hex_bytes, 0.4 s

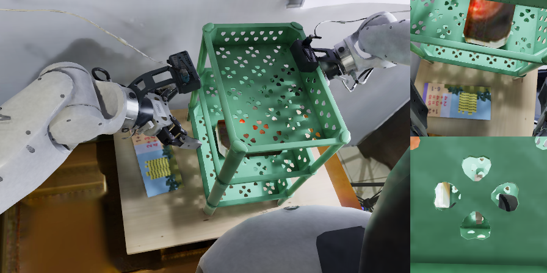R 268 625 513, -75 64 -14, -19 0 98, 34. L 52 565 373, 77 56 32, 39 0 -92, 116. Camera 858, 13 85 51, 99 -15 0

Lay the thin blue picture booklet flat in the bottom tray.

8048097467DA7B4838BAC80080080080080080013F
